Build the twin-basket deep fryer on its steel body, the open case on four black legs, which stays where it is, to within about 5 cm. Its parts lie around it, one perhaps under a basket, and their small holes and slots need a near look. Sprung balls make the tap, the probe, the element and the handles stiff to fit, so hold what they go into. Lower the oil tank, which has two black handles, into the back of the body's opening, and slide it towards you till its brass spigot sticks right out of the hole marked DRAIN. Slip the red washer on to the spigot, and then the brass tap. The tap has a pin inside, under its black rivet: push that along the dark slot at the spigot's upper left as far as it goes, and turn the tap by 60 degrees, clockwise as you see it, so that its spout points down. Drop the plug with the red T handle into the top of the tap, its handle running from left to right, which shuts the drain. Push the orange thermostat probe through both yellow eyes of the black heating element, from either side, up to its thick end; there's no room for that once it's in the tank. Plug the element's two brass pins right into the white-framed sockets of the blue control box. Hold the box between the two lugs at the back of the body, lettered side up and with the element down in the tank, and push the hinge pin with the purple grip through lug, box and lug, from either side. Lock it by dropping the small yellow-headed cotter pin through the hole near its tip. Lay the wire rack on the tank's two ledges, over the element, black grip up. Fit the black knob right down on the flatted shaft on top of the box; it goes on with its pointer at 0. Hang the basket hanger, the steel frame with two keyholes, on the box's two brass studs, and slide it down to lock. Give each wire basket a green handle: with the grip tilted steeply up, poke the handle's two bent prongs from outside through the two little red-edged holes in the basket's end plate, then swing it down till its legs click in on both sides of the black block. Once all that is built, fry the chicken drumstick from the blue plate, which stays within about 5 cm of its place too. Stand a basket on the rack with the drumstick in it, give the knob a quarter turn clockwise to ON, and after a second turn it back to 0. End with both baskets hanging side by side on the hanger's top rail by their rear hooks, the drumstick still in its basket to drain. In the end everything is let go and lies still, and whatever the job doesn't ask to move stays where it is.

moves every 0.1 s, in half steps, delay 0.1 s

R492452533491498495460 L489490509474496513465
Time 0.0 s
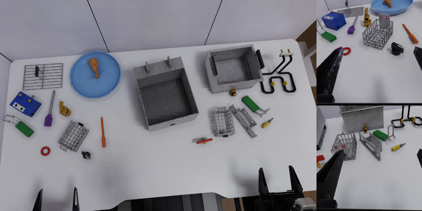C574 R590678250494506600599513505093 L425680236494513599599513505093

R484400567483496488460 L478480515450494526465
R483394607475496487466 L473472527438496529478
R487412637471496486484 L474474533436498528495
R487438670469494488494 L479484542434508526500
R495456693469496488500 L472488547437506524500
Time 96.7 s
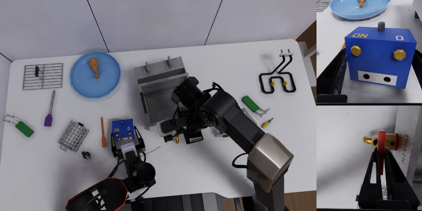C574 R516679278468594490473502596008 L470696283468518593595508531077

hold
hold
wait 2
L500504500
L500510498
L498516500
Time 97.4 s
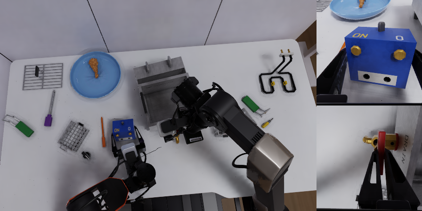C574 R516679278468594490473502596008 L470696283468518593595507531077

L498516502
L496516501
L496516501
L496516500
L496518500
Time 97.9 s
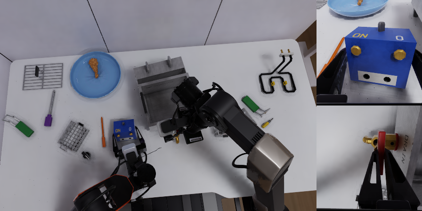C574 R516679278468594490473502596008 L471698283468517593595505531077

L500500500500500500490
hold
hold
hold
hold
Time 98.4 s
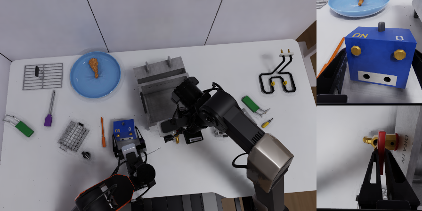C574 R516679278468594490473502596008 L470698283468517593595505531077

L498504500500500500517
L498504500500500500517
L500502500500500500514
hold
L506496483
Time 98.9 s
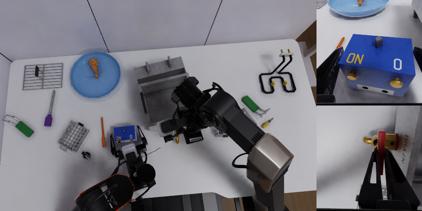C574 R516679278468594490473502596008 L470698283468517593595505531092

L514490467502500498500
L521486458
L521488458
L516488466
L515488474
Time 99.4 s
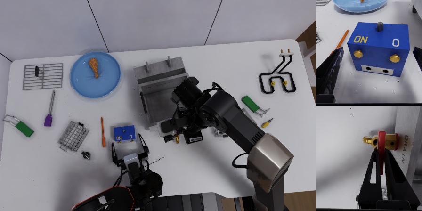C574 R516679278468594490473502596008 L473697274468516593595506532092

L512490487
L509492495
L504494500
L504496500
L504496500
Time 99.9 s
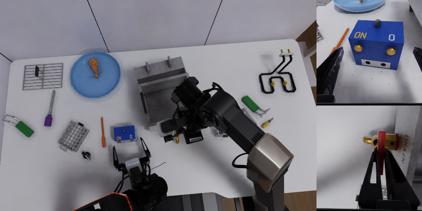C574 R516679278468594490473502596008 L474696272468516593595505531092

L502496500
hold
hold
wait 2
R500506496504506500493
R501512490506510503493
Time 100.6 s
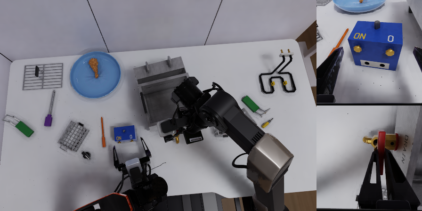C574 R516680278468594491475501597008 L474696272468516593595505531092

R503514488
R503506492
hold
hold
hold
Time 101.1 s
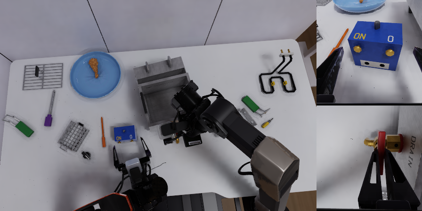C574 R516682276467594492477500597008 L474696272468516593595505531092

hold
hold
hold
R502502502
R503506504
R503508504
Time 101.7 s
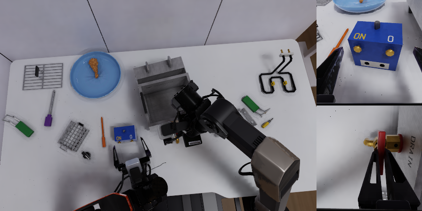C574 R516683277467594493478500597008 L474696272468516593595505531092

R502508502
R502508502
R502508502
R502508502
R502508500
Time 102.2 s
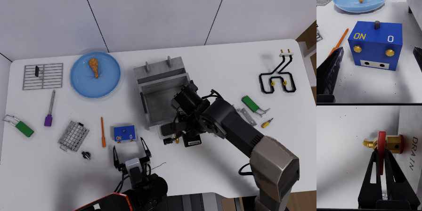C574 R516685277467594493478500597008 L474696272468516593595505531092

R502504500
hold
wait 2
R502504502
R502510502
R502512500
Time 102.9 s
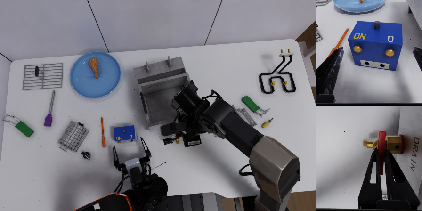C574 R516686277467594493478499598008 L474696272468516593595505531092

R502512500
R502506500500500498514
R502504500500500498512
R500502500500500500508
hold
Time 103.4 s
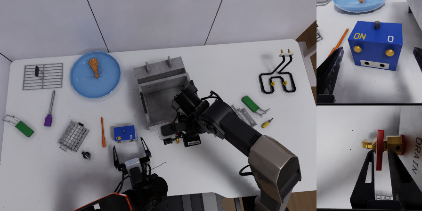C574 R516687277467594493478499598018 L474696272468516593595505531092

hold
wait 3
R506482501
R512464501
R511460505
R509468505
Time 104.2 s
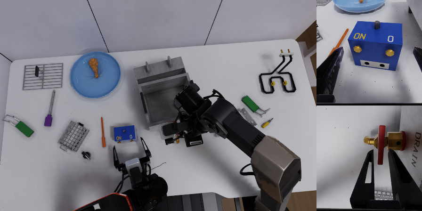C574 R518683277467594493478499598018 L474696272468516593595505531092

R506484503
R502494502
hold
hold
hold
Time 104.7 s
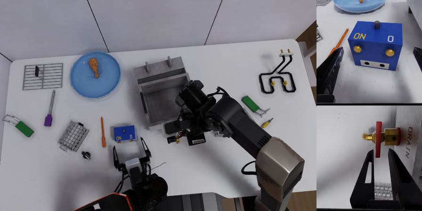C574 R518680278467594494478499598018 L474696272468516593595505531092

hold
R536452482502504502500 L500448500500500500460
R573406463503508504500 L500396500500500500460
R608414503514534518540 L502358502503500492466
R627444550525556529540 L502354502503500492485
R646474572526570531529 L478394495487502488495
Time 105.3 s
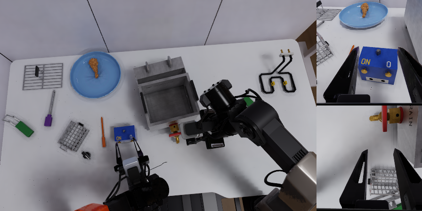C574 R535669279458590506497492600051 L473675272468516593595507531046

R648482575524572531510 L455428488472506484500
R648486576525572529500 L436508480457510487500
R648488578525574529500 L422566478454510484500
R648494578525574529500 L420602478457508489500
R648496576523572529500 L426618479461508491500
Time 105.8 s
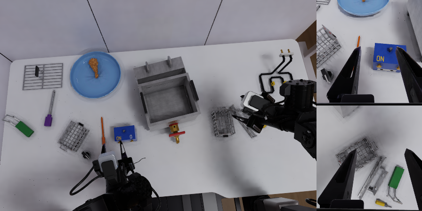C574 R568667299452571551557481580061 L462679268482549585598501520045

R648500576521570529500 L436600482467506492500
R646504576521570529500 L442582483473502493500
R646508576521570527500 L461554489482500496500
R644512576519568526500 L471534492490500499500
R631532582515560526500 L486516498
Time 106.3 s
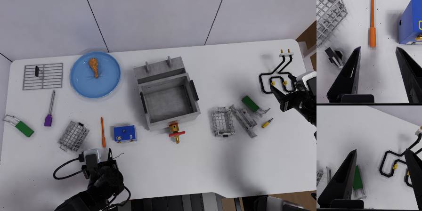C574 R602664319479546586595490528061 L453697265490566574599498515045

R620552589513552524500 L490508499
R573578575502530514500 L496504500
R531592560495508505500 L498504500
R507572539494500503500 L498502500
R503548527
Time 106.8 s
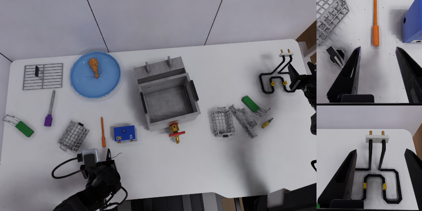C574 R619676335495539592600499506061 L452697265490567574599498515045

R500524514
R499506508
hold
hold
hold
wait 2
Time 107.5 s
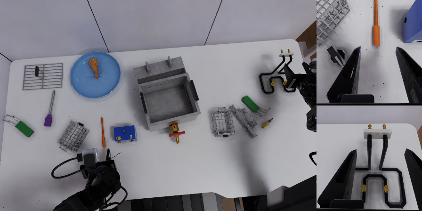C574 R619679337495541591600500505061 L451698265490567574599498515045

hold
hold
R498514514502500500489 L499520510500500502481
R494528530502500500489 L498540520498500502481
R494540534498500502494 L493548521496500503489
R494540532 L491542521
